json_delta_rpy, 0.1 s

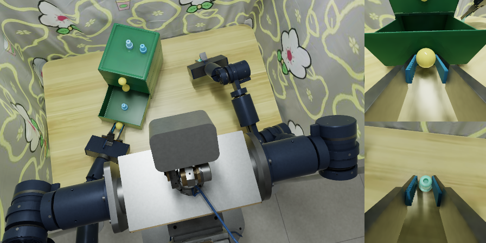R 537 -186 32, 63 8 -77, 14 -99 1, 25. L 306 226 40, 81 -40 -43, -45 -89 -1, 31. Camera -36 22 1227, 25 -5 -97, -21 -98 0

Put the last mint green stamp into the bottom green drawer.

{"right": {"grip": 0.00}, "left": {"grip": 0.00}}
